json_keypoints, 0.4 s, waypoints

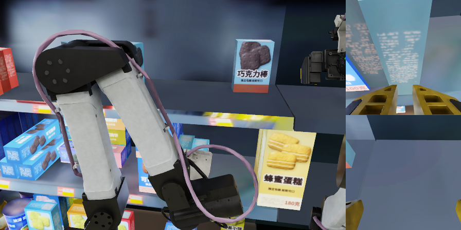R 274 -248 319, 84 3 -55, 4 -100 0, 94. L 170 42 66, 93 -3 -36, -5 -100 -5, 15. Camera -401 4 487, 91 15 -38, 16 -99 0
{"right": {"points": [173.7, -252.1, 384.8, 272.0, -191.3, 319.1, 276.3, -305.6, 319.5]}, "left": {"points": [58.2, 45.3, 109.1, 169.3, 24.3, 65.3, 171.1, 58.8, 67.0]}}

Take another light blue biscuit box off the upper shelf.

{"right": {"points": [173.7, -252.1, 384.9, 272.0, -191.2, 319.2, 276.4, -305.6, 319.6]}, "left": {"points": [48.5, 37.4, 201.1, 147.2, -9.3, 147.6, 159.4, 27.5, 152.3]}}
